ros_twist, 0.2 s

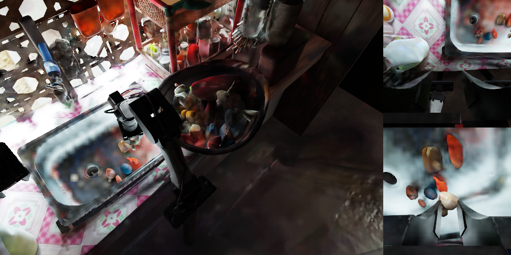R 359 -225 -6, 25 -3 -97, -37 -93 -6, 29. L 280 152 311, 45 0 -90, 0 -100 0, 59. Camera -199 -4 941, 38 -39 -84, -70 -71 2

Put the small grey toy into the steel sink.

right_twist: {linear: {x: -0.009, y: -0.002, z: -0.208}, angular: {x: 0.02, y: 0.37, z: 0.03}}
right_gripper: {position: 0.022}
left_twist: {linear: {x: 0.000, y: 0.000, z: 0.000}, angular: {x: 0.00, y: 0.00, z: 0.00}}
left_gripper: {position: 0.058}
